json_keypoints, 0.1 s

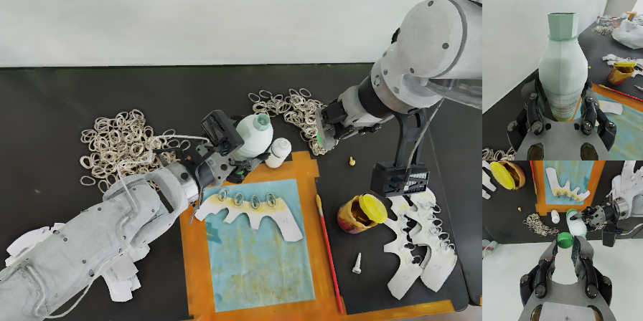R 397 -39 321, 0 18 -98, -17 97 17, 28. L 452 49 157, 57 -81 -13, -82 -58 -4, 65. Camera 149 193 885, 33 -16 -93, -4 -99 15
{"right": {"points": [397.0, -59.9, 439.4, 400.6, -62.0, 317.1, 392.5, -15.6, 325.4]}, "left": {"points": [383.5, 145.9, 172.8, 417.6, 24.4, 155.4, 487.3, 73.5, 158.7]}}

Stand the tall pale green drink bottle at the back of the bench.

{"right": {"points": [397.1, -59.7, 439.4, 399.4, -54.6, 318.4, 393.8, -22.8, 324.1]}, "left": {"points": [358.0, 128.4, 181.0, 401.0, 13.8, 163.4, 450.4, 47.6, 165.7]}}
